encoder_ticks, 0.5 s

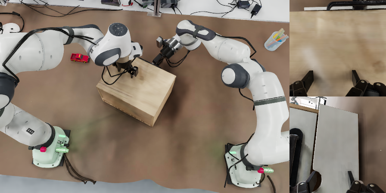R joints 15 74 24 -56 44 95 -45, 472 15 76, -68 67 -30, 34 -8 -94, 64. L joints -24 0 -25 -130 2 131 -27, 350 140 211, 2 -1 -100, -39 -92 0, 76. Camera -174 1 1164, 39 3 -92, 9 -100 1
2223,2888,2316,1411,2553,3125,1531,64,1777,2053,1760,565,2069,3534,1746,76

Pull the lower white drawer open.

2222,2894,2293,1414,2542,3209,1441,64,1776,2087,1760,565,2080,3551,1734,76
